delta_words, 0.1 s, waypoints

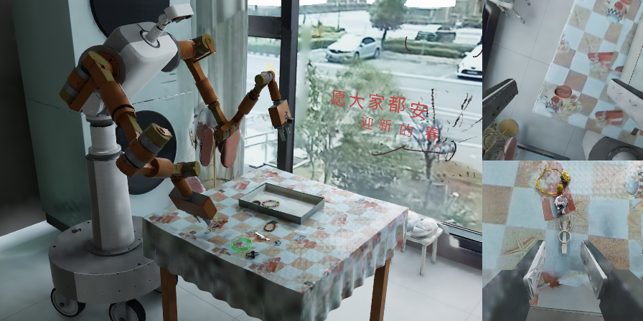R -135 826 1623, 30 85 43, 82 0 -58, 30. L 206 677 2194, 27 96 -11, -36 -1 -93, 84. Camera 881, 0 34 94, 100 0 0

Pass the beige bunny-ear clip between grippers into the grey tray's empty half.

R right 1 near 1 tipaway 0 close 1 L right 0 tipaway 0
